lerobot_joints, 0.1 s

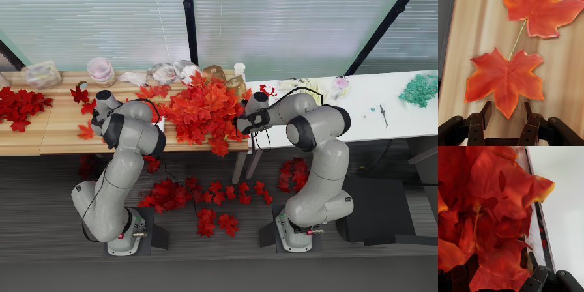R joints 9 30 13 -126 2 160 28, 530 -189 17, 5 14 -99, -18 -97 -14, 73. L joints 129 -49 -123 -126 -54 142 -56, 512 546 20, -2 17 -98, 99 17 1, 52. Camera -175 -14 1323, 41 -3 -91, -2 -100 2
{"right_j1.pos": 8.7, "right_j2.pos": 30.0, "right_j3.pos": 12.9, "right_j4.pos": -126.0, "right_j5.pos": 2.3, "right_j6.pos": 160.0, "right_j7.pos": 27.8, "right_grip.pos": 83, "left_j1.pos": 129.3, "left_j2.pos": -49.0, "left_j3.pos": -123.2, "left_j4.pos": -126.4, "left_j5.pos": -54.5, "left_j6.pos": 142.1, "left_j7.pos": -55.9, "left_grip.pos": 59}

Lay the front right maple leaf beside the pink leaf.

{"right_j1.pos": 7.3, "right_j2.pos": 25.2, "right_j3.pos": 13.9, "right_j4.pos": -127.4, "right_j5.pos": 3.3, "right_j6.pos": 156.5, "right_j7.pos": 27.0, "right_grip.pos": 66, "left_j1.pos": 123.3, "left_j2.pos": -47.0, "left_j3.pos": -117.0, "left_j4.pos": -127.7, "left_j5.pos": -51.6, "left_j6.pos": 138.1, "left_j7.pos": -58.7, "left_grip.pos": 59}
